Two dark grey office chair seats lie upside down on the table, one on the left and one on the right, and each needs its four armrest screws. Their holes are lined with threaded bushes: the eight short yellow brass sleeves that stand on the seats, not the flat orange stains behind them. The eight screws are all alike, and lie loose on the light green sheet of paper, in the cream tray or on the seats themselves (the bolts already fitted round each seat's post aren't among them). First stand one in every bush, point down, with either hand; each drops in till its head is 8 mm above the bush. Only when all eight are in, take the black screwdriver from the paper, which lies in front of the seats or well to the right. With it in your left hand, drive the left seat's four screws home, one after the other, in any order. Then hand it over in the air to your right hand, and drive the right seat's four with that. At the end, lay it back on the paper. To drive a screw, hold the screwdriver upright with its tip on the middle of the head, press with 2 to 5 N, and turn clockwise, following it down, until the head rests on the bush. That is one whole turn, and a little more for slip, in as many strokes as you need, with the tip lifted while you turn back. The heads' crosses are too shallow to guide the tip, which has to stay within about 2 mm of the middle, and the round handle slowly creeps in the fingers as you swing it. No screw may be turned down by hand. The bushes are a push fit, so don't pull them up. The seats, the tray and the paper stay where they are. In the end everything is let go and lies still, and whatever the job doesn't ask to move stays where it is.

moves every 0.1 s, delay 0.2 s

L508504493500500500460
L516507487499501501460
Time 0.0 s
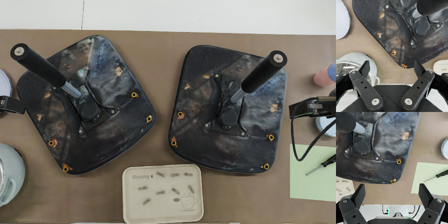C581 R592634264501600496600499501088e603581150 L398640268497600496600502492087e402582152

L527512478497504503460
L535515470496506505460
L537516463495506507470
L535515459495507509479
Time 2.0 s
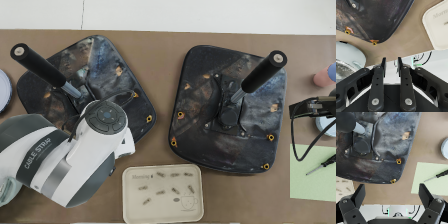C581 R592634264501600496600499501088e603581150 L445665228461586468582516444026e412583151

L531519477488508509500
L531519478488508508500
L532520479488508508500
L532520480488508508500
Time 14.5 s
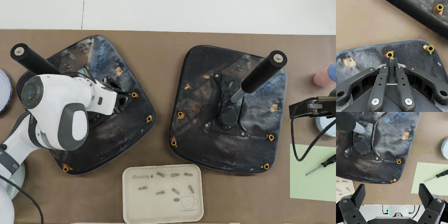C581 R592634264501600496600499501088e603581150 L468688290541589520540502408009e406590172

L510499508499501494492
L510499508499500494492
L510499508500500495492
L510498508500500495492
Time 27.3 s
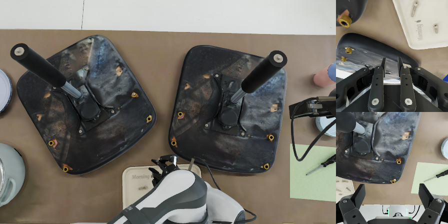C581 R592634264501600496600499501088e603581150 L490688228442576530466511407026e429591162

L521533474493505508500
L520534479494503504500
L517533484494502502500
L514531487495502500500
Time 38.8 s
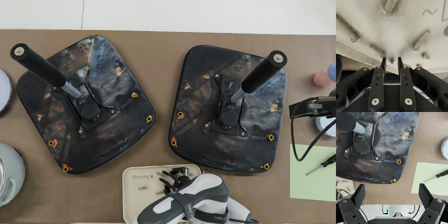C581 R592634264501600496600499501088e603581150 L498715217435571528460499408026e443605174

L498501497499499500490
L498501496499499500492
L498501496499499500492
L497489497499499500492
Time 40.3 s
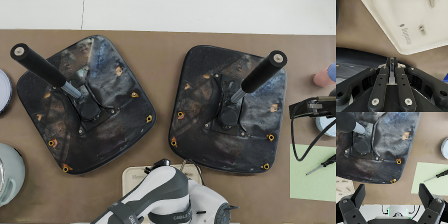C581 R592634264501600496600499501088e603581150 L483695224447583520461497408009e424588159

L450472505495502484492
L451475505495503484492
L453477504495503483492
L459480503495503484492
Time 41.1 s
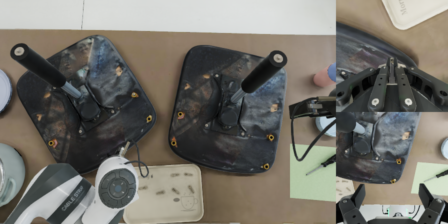C581 R592634264501600496600499501088e603581150 L455687231477597505460495408009e410581134

L462484504495503481492
L469485503496503482492
L467485505496503481492
L466485505495503480492
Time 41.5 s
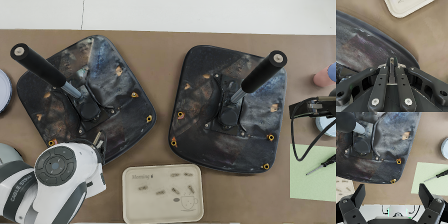C581 R592634264501600496600499501088e603581150 L443686235494600497460495409009e406581131

L471485503496503482492
L469485503494503481492
L469486505493504480492
L474486506494504482492
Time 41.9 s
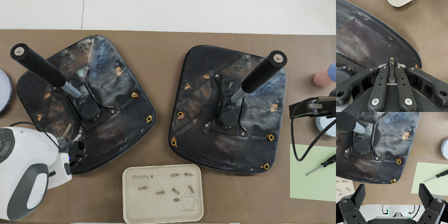C581 R592634264501600496600499501088e603581150 L431685238511599491459497409009e402580132

L472487512494504481492
L471488516493504479492
L475488517493504481492
L471490519493504480492
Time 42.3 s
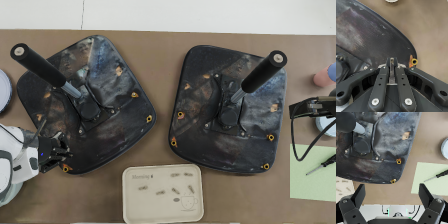C581 R592634264501600496600499501088e603581150 L419685238526595485459497409009e400580135

L470491521493504479492
L472490521494504480492
L470491522495504481492
L472492522496504482492
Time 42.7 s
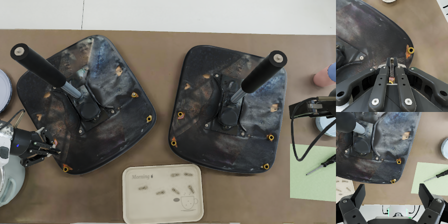C581 R592634264501600496600499501088e603581150 L408686240542588477458497409009e398581146

L480491520498504485492
L484492518499504488492
L489492517500504490492
L494490514501503492492
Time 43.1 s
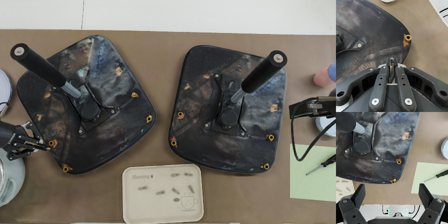C581 R592634264501600496600499501088e603581150 L398688244552580472458496410009e395584158

L499491512502503493492
L503492509503503493492
L506492508503503493492
L507493507504503494492
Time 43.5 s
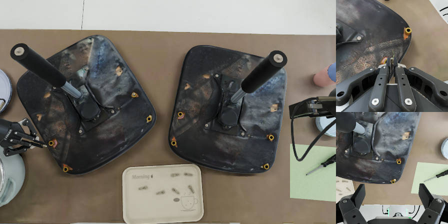C581 R592634264501600496600499501088e603581150 L394691246554578470457495410009e394586164

L506493508504503494492
L506494508504502494492
L506494508504502495492
L506494508504502495492
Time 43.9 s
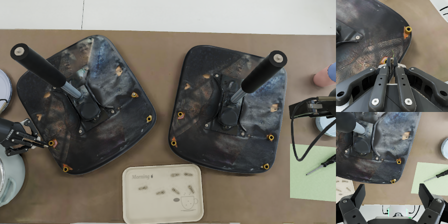C581 R592634264501600496600499501088e603581150 L394692246555578469456495410009e394587165

L505493509505502495492
L506492509505502495492
L506491509505502495492
L506490508505502495492
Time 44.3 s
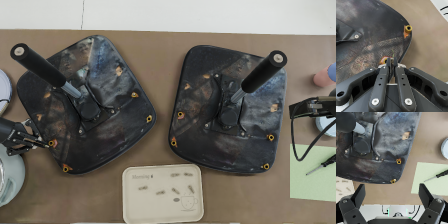C581 R592634264501600496600499501088e603581150 L394694246555577469456495410009e394587166

L506489508505502495492
L506489508505502495492
L506489508505502495492
L505490507504501496492
L503491506503501497492
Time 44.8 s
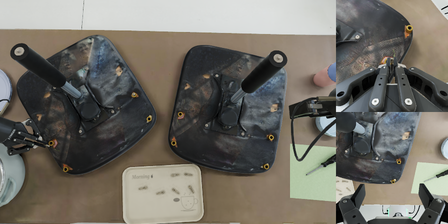C581 R592634264501600496600499501088e603581150 L395694246556577469456496410009e394587167

L504492504
L504493503
L505495501
L504497499
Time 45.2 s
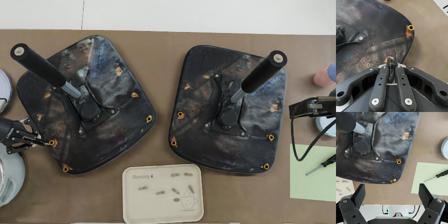C581 R592634264501600496600499501088e603581150 L395692248558577471455501411009e394587167

L501500496
L499501495
L498501496
L498501496
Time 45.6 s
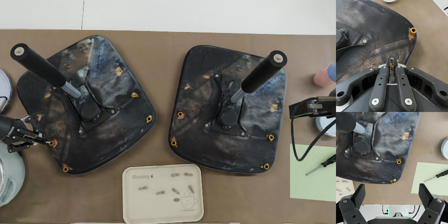C581 R592634264501600496600499501088e603581150 L396691249558576472454502411009e394587167

L497501497
L497501497
L498501497
L498501497
L499502497
L499502497
L499501497
L499501498
hold
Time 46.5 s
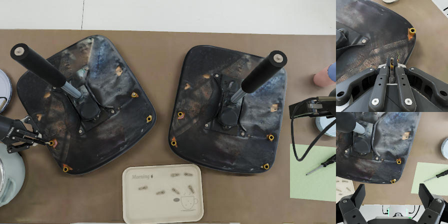C581 R592634264501600496600499501088e603581150 L396691248559576471455501411009e394587167

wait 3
L501499500506500497492
L502499500511500495492
L502501501511500495492
L503502502509499495492
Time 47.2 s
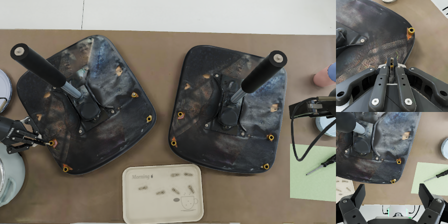C581 R592634264501600496600499501088e603581150 L396692247558576471454501411009e394587166

L504502503507499495492
L504502505506499496492
L504502507505499496492
L504501508505498496492
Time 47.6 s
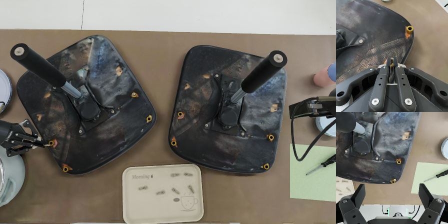C581 R592634264501600496600499501088e603581150 L395692246559577474453506412009e394586164

L504500508505498496492
L504500508504499496492
L503501507504499497492
L502501505503499497492
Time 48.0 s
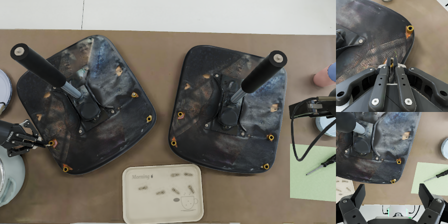C581 R592634264501600496600499501088e603581150 L395693246560576475454507412009e394586163

L501502504
L500501502
L500502501
hold
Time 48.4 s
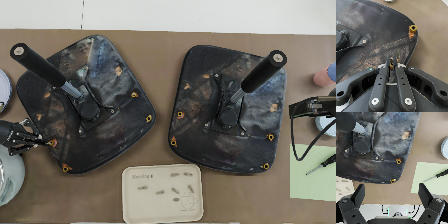C581 R592634264501600496600499501088e603581150 L396693248562575478455511411009e394586163

L500502501
L500502501
L500503501
L500505501
L500506501
L500507501
L500508502
L500509501
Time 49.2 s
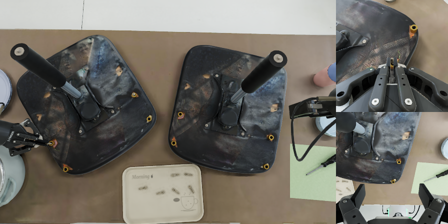C581 R592634264501600496600499501088e603581150 L396694247562575479455512411009e393586163

L500508502
L500506502
L500505502
L500505502
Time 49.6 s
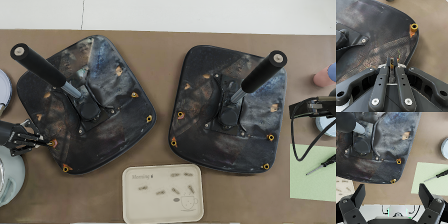C581 R592634264501600496600499501088e603581150 L396695247562575479455512411009e393586163

L500505502
L500505502
L500504502
L500503502
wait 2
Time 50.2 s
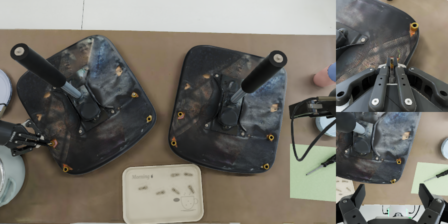C581 R592634264501600496600499501088e603581150 L396696247562575479456512411009e393586164

L500498501
L500498501
L500497501
L500498500
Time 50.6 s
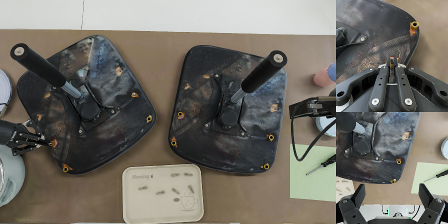C581 R592634264501600496600499501088e603581150 L396697248562575478455512411009e393587165

hold
hold
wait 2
L500499500500500501518
L500500500500500501518
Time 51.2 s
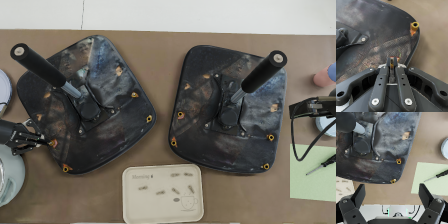C581 R592634264501600496600499501088e603581150 L396696248562575478455512411009e393587165

L500500499500500501518
L499500499500500501508
hold
L498500499
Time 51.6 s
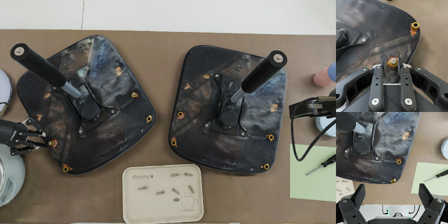C581 R592634264501600496600499501088e603581150 L397696248562575478455512412026e393587165

L498500499
L498500499
L498500499
L498500499
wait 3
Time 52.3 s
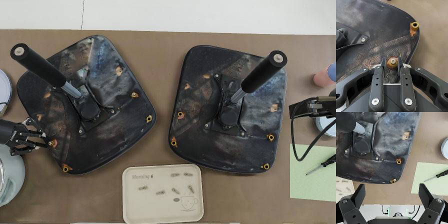C581 R592634264501600496600499501088e603581150 L396696248562575478454512412026e393587165

L506492496
L513484493
L526480487499498506500
L537478480499497511500
L544480475499496514500
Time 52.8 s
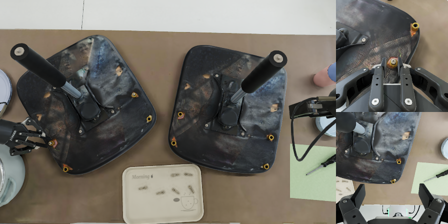C581 R592634264501600496600499501088e603581150 L397695248561576478455511411026e394586163

L548484471500495517500
L547487468500494519500
L537492471500494515500
L536495471500494516500
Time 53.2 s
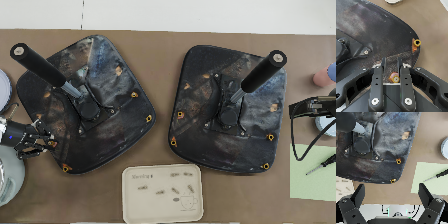C581 R592634264501600496600499501088e603581150 L408689245550584477458501409026e397583153

L536497471500493518500
L528500476501494515500
L533499475501494517500
L534500474501493519500
